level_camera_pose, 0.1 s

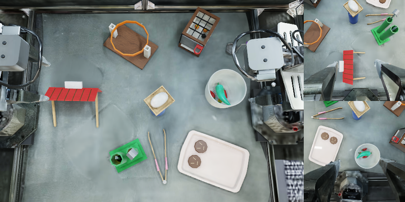R 216 473 143, -35 93 -2, -5 0 100, 65. L -216 483 147, 54 84 1, 2 0 -100, 65. Camera 845, 2 98 21, 100 -2 0
R554618286465593498495500600065 L446621287554584501502500400065

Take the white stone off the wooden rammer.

R554618286465594498495500600065 L447621287554584501503500400064
